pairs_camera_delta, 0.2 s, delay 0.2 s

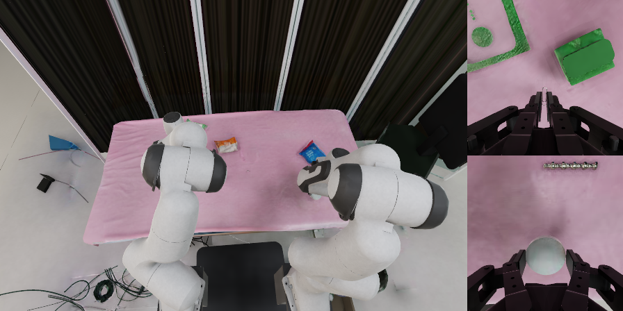R 388 172 1172, 1 54 84, 100 -2 0, 51. L -247 13 1289, 0 51 86, 78 54 -32, 7. Camera 1153, -1 -54 -84

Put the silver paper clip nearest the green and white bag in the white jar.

R: rotation rx=+0.0 ry=+0.0 rz=+0.0 grip=-40 | L: position x=+110 y=+36 z=-81 rotation rx=-1.8 ry=+5.9 rz=+8.4 grip=-7
